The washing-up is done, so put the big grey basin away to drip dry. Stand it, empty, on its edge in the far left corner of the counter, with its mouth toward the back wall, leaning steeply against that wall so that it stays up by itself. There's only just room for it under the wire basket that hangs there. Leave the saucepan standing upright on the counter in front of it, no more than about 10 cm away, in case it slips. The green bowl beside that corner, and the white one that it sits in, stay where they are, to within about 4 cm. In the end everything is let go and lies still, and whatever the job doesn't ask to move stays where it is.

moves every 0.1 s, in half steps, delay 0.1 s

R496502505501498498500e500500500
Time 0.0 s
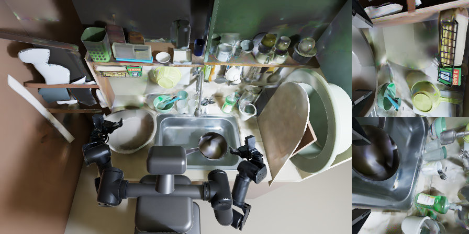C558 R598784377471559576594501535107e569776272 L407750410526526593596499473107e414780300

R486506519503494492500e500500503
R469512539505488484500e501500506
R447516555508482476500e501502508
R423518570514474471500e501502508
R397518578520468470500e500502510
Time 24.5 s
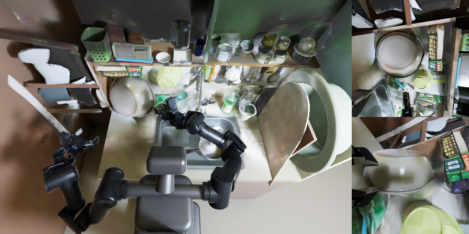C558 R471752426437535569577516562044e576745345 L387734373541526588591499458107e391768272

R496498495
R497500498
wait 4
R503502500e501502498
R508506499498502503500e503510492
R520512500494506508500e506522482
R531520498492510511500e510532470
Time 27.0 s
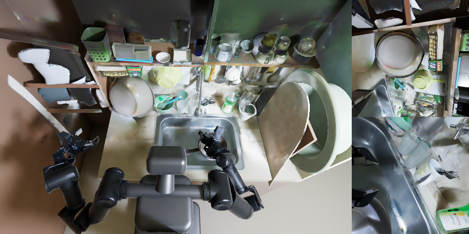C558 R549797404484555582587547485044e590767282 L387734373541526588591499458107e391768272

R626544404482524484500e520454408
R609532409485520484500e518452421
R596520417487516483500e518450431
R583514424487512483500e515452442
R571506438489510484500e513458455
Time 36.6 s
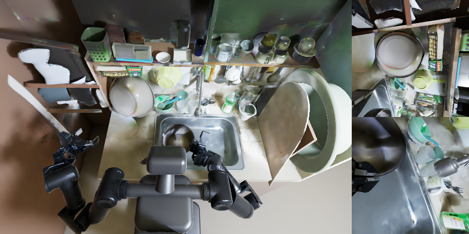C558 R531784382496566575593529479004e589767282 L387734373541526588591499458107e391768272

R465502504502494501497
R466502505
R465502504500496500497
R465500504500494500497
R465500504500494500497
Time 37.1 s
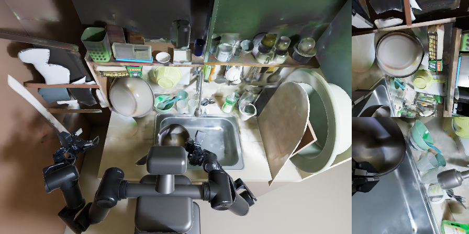C558 R523784383493566575594530483004e585770285 L387734373541526588591499458107e391768272

R468500506
R466500505500494500497
R466502505500494500497
R466502505500494500497
R466502505
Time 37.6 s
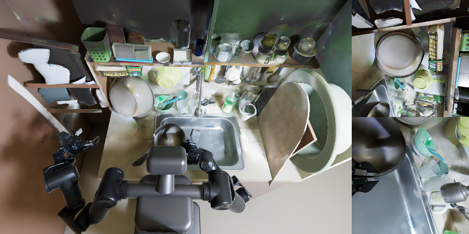C558 R515785385490566575594530487004e580773290 L387734373541526588591499458107e391768272

R465500507500494500497e468516513
R464500506500494500497
R465500507499494502497
R468500506
R466500505500494500497
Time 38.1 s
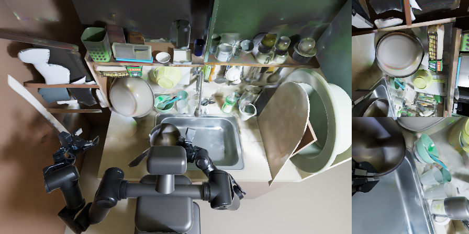C558 R508785387487566574595530490004e574776294 L387734373541526588591499458107e391768272

R465500504
R464500506500494500497
R464500506500494500497
R464500506500494500497e472508511
R465500504e470508510
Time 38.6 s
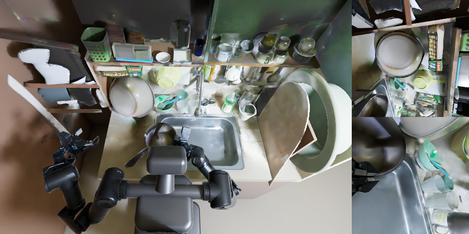C558 R501785389484566574595530493004e569777298 L387734373541526588591499458107e391768272

R465500504500494500497
R465500504500494500497
R465500504500494500497
R465500504500494500497
R464500506500494500497
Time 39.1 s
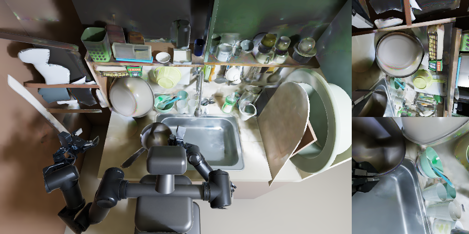C558 R494785390482566573595530497004e564778301 L387734373541526588591499458107e391768272

R464500506500494500497
R462500504502494501497
R462500504502494501497e494496525
R463500503500494500497e496494529
R468498503500494500497
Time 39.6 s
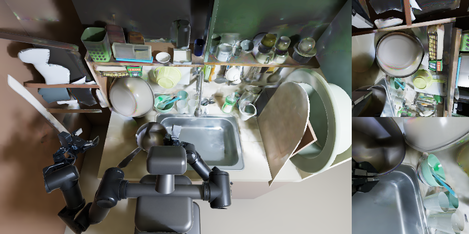C558 R487786392479566572595530500004e560778306 L387734373541526588591499458107e391768272

R468498506500494500497
R464498506500494500497
R462498504500494500497
R463500503500494500497e494492528
R463500503500494500497e497490530
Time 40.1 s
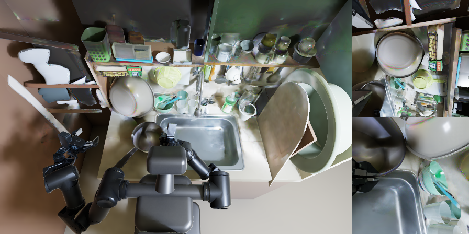C558 R480786394477566571595530503004e557777311 L387734373541526588591499458107e391768272

R465498504501492498497
R465498507501494498497
R465498504500494500497
R465500504500494500497e493490527
R465500504500494500497e497488530
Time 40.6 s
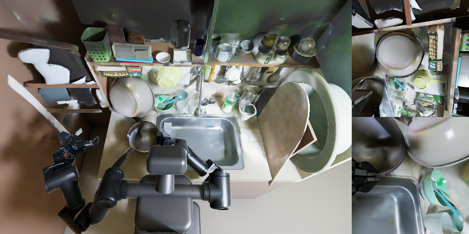C558 R473786396474566570595530507004e554776316 L387734373541526588591499458107e391768272

R465498504503494500497
R466498505503494500497
R462498504500494500497
R464498506500494500497e489486532
R462498504500494500497e495482534
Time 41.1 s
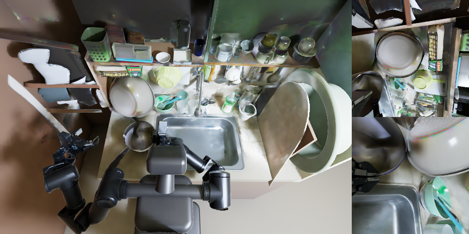C558 R466787397472566570595530510004e552774321 L387734373541526588591499458107e391768272

R469498505501494498497
R471500506
R466500505502494501497
R465502507502494501497e491484528
R467502508500494500497e492480534
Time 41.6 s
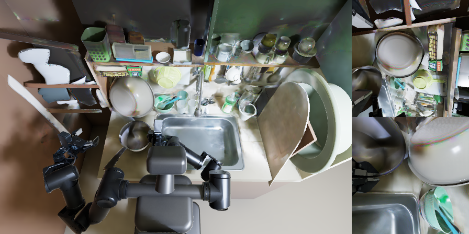C558 R458787399469566568594531514004e549771327 L387734373541526588591499458107e391768272

R467500511501494498497
R470500510
R467502508502496501497
R468504509500494500497e489480529
R470504510e492476534
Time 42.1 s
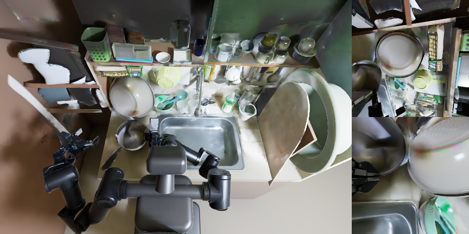C558 R452789402466566567594531517004e546768332 L387734373541526588591499458107e391768272

R475500514
R476502512503496500497
R475502504
R479504505e493482522
R479504505e497478525
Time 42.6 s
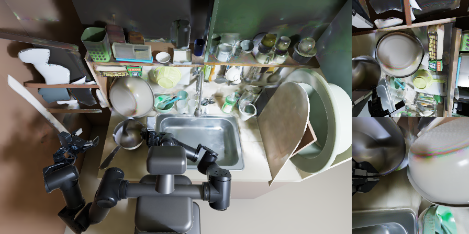C558 R447790405465566566593531519004e544764337 L387734373541526588591499458107e391768272

R482502507502496497497
R487500508
R483500503
R484502501
R486502499500496500497e498484516
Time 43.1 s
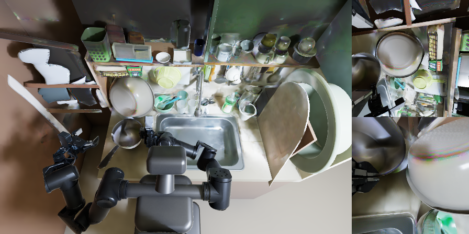C558 R444791407465566566593530519004e543761340 L387734373541526588591499458107e391768272

R486502502e500480520
R489500504
R494500505
R490502500
R488504499
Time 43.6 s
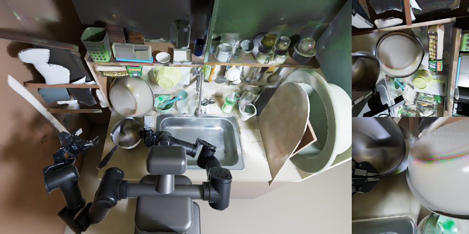C558 R442792408464566566593530520004e542758343 L387734373541526588591499458107e391768272

R490506500e499486512
R490508500e499484514
R494506501
R499510502
R498512499
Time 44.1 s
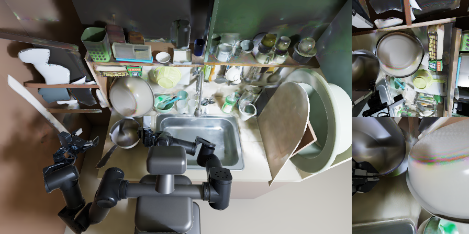C558 R440793408463566566593531521004e542756345 L387734373541526588591499458107e391768272

R498512499
R498510496
R501510496
R501510496
R501510496
R501510496
R501510496
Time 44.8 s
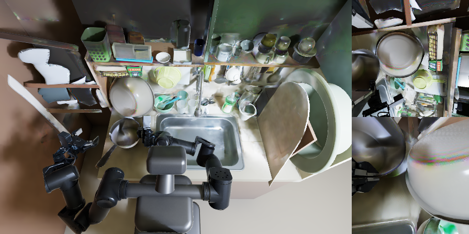C558 R440793409463565566593531521003e541756345 L387734373541526588591499458107e391768272

R501510496
R501510496
R501510496500498497537
R501508496500498497537
R504508495500498497529
R503502500500500500511
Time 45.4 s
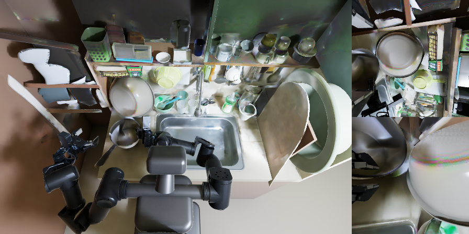C558 R440794408463566566593530522033e541756345 L387734373541526588591499458107e391768272

hold
hold
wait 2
R509462494
R517426490
R529404487
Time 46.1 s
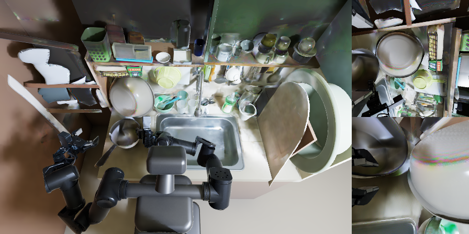C558 R441790406464567565593530521039e543756345 L387734373541526588591499458107e391768272

R539408481
R546420474
R547426473
R539444481e542476514
R527460487e534474515
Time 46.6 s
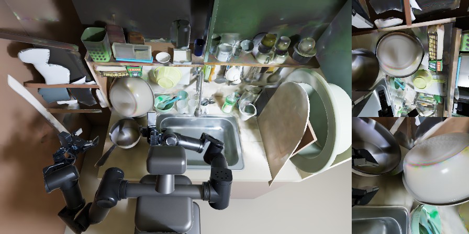C558 R451771400463566565593531521039e552753347 L387734373541526588591499458107e391768272

R515480496
R504492501
hold
hold
hold
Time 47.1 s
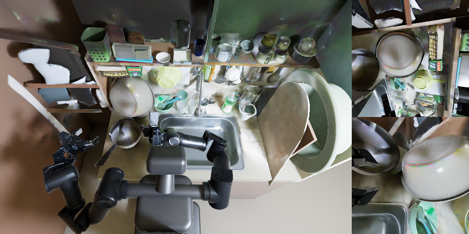C558 R453768399463566566593530522039e556750349 L387734373541526588591499458107e391768272

hold
hold
hold
hold
hold
